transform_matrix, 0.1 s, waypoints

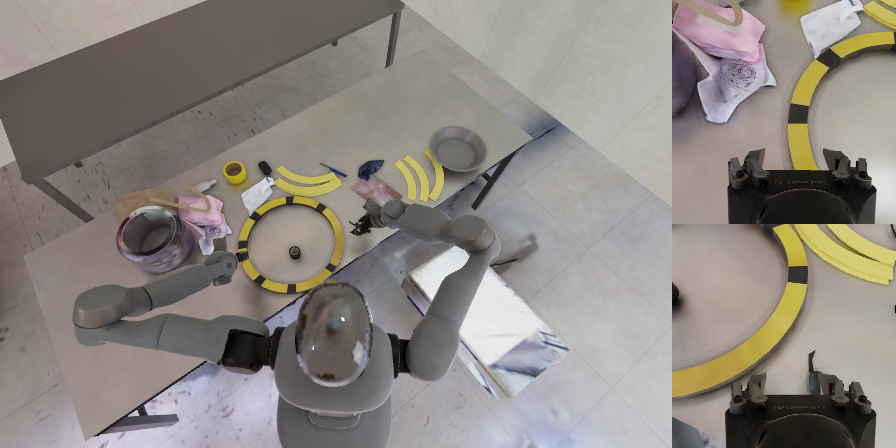R 575 -48 59, 24 44 -87, 87 -49 0, 63. L 390 423 113, 48 14 -87, 26 -96 -1, 71. Camera -115 -12 1431, 45 3 -89, 6 -100 0
right matrix: 0.424 0.874 0.239 0.575 0.756 -0.487 0.438 -0.048 0.499 -0.005 -0.866 0.059; gripper: 0.063
left matrix: 0.839 0.263 0.476 0.390 0.225 -0.965 0.136 0.423 0.495 -0.007 -0.869 0.113; gripper: 0.071

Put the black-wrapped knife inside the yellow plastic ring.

right matrix: 0.410 0.882 0.231 0.583 0.764 -0.471 0.442 -0.064 0.498 -0.004 -0.867 0.058; gripper: 0.064
left matrix: 0.841 0.259 0.476 0.389 0.223 -0.966 0.131 0.423 0.494 -0.004 -0.870 0.114; gripper: 0.072
